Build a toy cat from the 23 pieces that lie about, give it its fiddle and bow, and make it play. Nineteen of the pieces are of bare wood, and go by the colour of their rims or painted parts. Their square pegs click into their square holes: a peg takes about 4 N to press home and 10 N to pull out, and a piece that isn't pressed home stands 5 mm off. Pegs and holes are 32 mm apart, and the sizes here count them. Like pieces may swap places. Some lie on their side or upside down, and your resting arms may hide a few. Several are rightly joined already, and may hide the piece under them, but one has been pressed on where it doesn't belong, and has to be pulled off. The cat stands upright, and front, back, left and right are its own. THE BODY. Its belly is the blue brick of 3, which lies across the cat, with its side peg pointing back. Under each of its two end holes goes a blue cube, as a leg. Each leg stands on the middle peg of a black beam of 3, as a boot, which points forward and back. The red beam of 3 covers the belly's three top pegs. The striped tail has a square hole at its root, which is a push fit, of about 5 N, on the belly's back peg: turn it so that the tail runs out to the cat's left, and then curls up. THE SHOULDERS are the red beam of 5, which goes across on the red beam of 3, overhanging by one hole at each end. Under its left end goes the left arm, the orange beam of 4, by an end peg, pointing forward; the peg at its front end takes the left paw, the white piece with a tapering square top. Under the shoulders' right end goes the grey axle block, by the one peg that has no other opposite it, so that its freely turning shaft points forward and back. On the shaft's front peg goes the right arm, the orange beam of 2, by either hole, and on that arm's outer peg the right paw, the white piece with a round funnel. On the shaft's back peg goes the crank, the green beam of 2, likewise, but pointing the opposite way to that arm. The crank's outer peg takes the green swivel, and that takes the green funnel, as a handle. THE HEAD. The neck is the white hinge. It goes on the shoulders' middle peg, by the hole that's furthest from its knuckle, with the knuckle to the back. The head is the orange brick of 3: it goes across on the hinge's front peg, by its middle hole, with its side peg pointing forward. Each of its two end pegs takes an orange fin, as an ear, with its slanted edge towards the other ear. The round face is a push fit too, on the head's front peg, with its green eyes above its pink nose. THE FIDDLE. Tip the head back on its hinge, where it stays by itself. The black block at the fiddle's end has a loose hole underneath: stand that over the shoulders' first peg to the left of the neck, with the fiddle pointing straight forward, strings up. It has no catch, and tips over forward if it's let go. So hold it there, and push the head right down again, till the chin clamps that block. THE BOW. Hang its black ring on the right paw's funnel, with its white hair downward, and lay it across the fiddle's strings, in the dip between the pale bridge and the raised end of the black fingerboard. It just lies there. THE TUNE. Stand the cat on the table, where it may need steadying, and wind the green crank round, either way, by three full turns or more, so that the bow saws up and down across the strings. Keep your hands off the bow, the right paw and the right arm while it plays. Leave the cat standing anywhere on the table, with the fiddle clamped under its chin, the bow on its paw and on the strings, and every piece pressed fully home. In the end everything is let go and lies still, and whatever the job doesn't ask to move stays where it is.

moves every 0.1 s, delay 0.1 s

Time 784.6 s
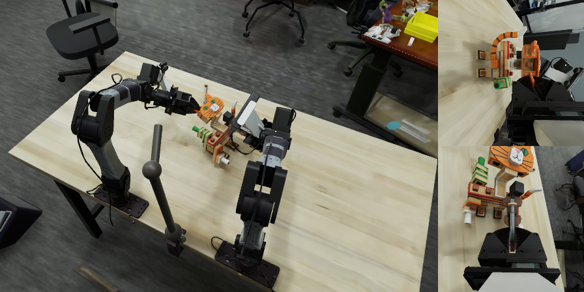C551 R526730450464557574553447567011 L482716473595530491528406482005

R501508500497500500490
R501509500497500501490
R501510500497500501490
R501511499496500501490
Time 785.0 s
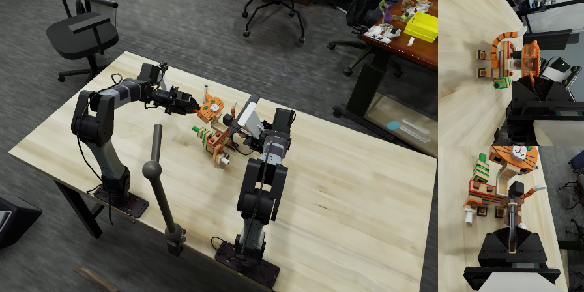C551 R526733450463558572553449568011 L482716473595530491528406482005

R501511499496500501490
R501508499
R501504499
R501503498
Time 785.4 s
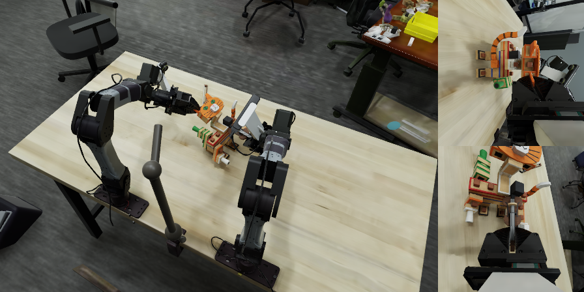C551 R526735450462560571553451569011 L482716473595530491528406482005

R501503498
R501503498
R501503498
R501503499
R501503499
R501503498
R501503498
R501503498
R501503498
R501503499
R500502499
R500502499
R501502499
R501502499
R501502499
R501502499
R501502499
R501502498
R501502499
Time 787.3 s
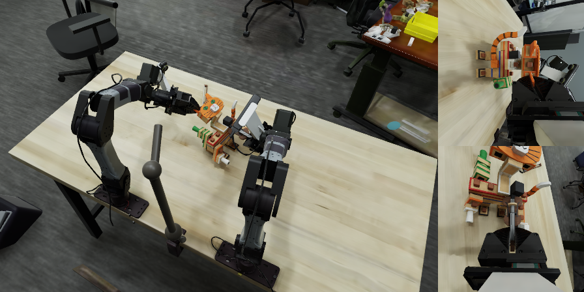C551 R526735450462560571553452570011 L482716473595530491528406482005

R501502499
R501502499
R501502498
R501505496499501498490
R501508495499502497490
R502512492499502496490
R502516490499503495490
R503521487496504495490
R504524485493504495490
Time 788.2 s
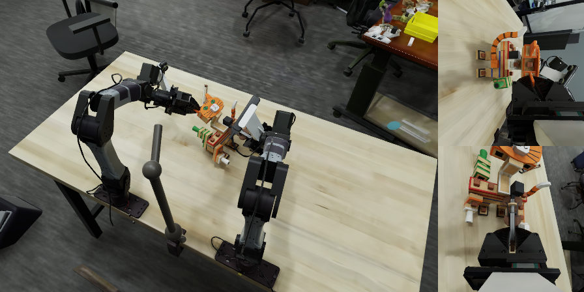C551 R526736450462558572553450568011 L482716473595530491528406482005

R504527483490504496490
R505531481488504496490
R505531481488504496490
R505531481488504496490
R504531481488504496490
R504531481488505496490
